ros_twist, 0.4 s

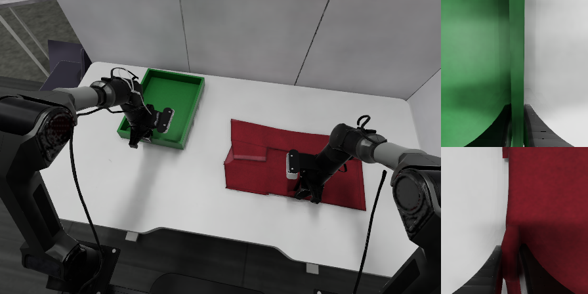R 277 -198 28, -31 25 -92, 95 1 -32, 12. L 370 276 32, -1 0 -100, -100 3 1, 8. Camera 18 -21 708, 47 9 -88, 18 -98 0

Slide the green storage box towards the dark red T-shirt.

right_twist: {linear: {x: 0.031, y: -0.001, z: 0.079}, angular: {x: -0.01, y: -0.21, z: 0.00}}
right_gripper: {position: 0.000}
left_twist: {linear: {x: -0.028, y: -0.095, z: 0.003}, angular: {x: 0.01, y: 0.00, z: 0.72}}
left_gripper: {position: 0.000}
